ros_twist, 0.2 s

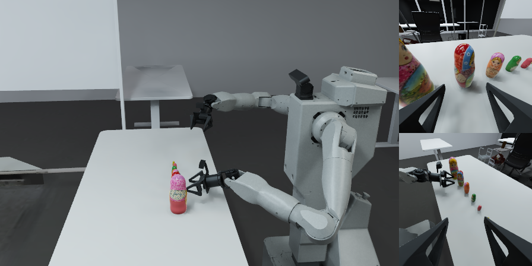R 583 -221 210, 39 79 -48, 90 -44 -1, 73. L 651 143 65, 93 -26 -27, -27 -96 1, 82. Base. Camera 736 1764 911, -8 -94 -34, -100 8 0

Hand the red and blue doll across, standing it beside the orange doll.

right_twist: {linear: {x: 0.000, y: 0.000, z: 0.000}, angular: {x: 0.00, y: 0.00, z: 0.00}}
right_gripper: {position: 0.073}
left_twist: {linear: {x: -0.067, y: 0.041, z: 0.174}, angular: {x: 0.03, y: -0.01, z: 0.00}}
left_gripper: {position: 0.083}
cmd_vel: {linear: {x: 0.000, y: 0.000}, angular: {z: 0.00}}
